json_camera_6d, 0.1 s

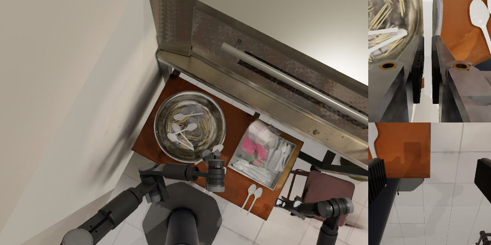R 444 386 1365, -11 27 96, 88 47 -3, 72. L 92 155 1340, -4 6 100, 55 84 -3, 6. Camera 1517, 1 -8 -100
{"right": {"position": [0.444, 0.386, 1.365], "rotation": [0.455, -0.843, 0.287, 0.884, 0.466, -0.033], "gripper": 0.072}, "left": {"position": [0.092, 0.155, 1.340], "rotation": [0.835, -0.546, 0.069, 0.548, 0.836, -0.031], "gripper": 0.006}}

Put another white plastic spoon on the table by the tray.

{"right": {"position": [0.444, 0.386, 1.365], "rotation": [0.455, -0.843, 0.286, 0.884, 0.466, -0.033], "gripper": 0.075}, "left": {"position": [0.098, 0.169, 1.332], "rotation": [0.833, -0.549, 0.060, 0.552, 0.833, -0.034], "gripper": 0.005}}
